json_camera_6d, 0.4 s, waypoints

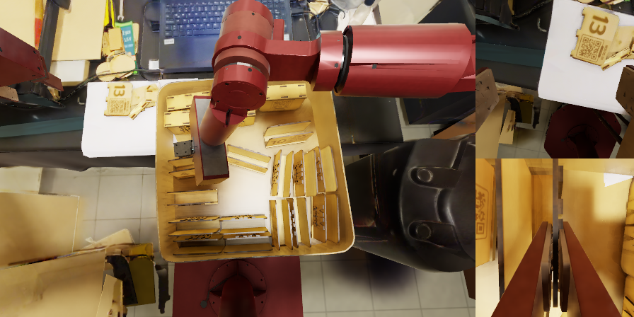R -87 -3 496, -31 24 92, -15 -97 20, 2. L -373 -128 412, -6 1 100, 97 -26 6, 74. Base. Head 0 78. Camera 558, 0 -21 -98
{"right": {"position": [-0.087, -0.003, 0.496], "rotation": [-0.938, 0.069, -0.339, -0.145, -0.968, 0.204], "gripper": 0.002}, "left": {"position": [-0.373, -0.128, 0.412], "rotation": [-0.256, -0.967, -0.006, 0.965, -0.256, 0.058], "gripper": 0.074}, "base": [0.000, 0.000, 0.000], "head": [-0.002, 1.359]}

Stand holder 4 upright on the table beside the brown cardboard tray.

{"right": {"position": [-0.087, -0.004, 0.494], "rotation": [-0.940, 0.074, -0.332, -0.149, -0.967, 0.207], "gripper": 0.000}, "left": {"position": [-0.374, -0.127, 0.413], "rotation": [-0.255, -0.967, -0.005, 0.965, -0.255, 0.054], "gripper": 0.074}, "base": [0.000, 0.000, 0.000], "head": [0.000, 1.359]}
